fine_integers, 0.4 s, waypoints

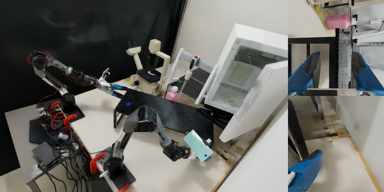R 440 -533 54, 89 -27 -37, -30 -95 0, 63. L 304 59 156, 74 -62 -27, 16 -24 96, 63. Camera -272 -663 862, 58 54 -61, 74 -66 12
44043,-53340,5412,24473,-3774,16521,6322,30352,5874,15633,17544,7306,6584,6284

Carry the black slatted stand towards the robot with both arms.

45552,-53680,4842,24413,-3767,16569,6233,31543,5165,15319,17512,7214,6755,6273
